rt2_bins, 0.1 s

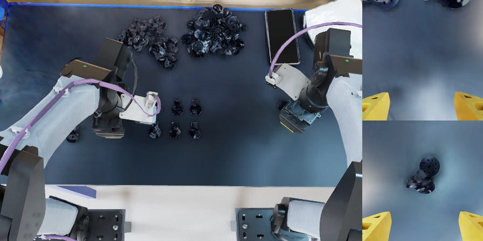R 253 -271 73, 9 -2 -100, 75 -66 8, 61. L 249 146 43, 5 -2 -100, -100 5 -5, 57. Camera 1 -4 854, 28 0 -96, -1 -100 0

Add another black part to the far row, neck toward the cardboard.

0 127 128 128 127 129 129 85 126 139 129 130 128 123 95
